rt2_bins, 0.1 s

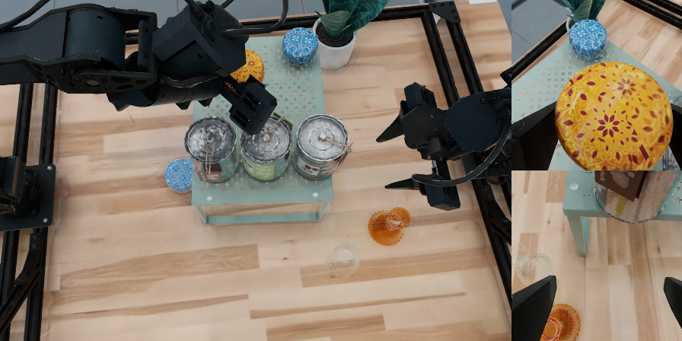R -53 -199 185, 2 63 -78, 100 -3 0, 75. L 66 17 282, 44 -56 -70, -79 -62 1, 64. Camera -263 24 775, 35 -2 -94, -10 -99 -2

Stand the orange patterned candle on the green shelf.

0 113 129 119 127 127 143 17 148 123 119 127 128 126 182
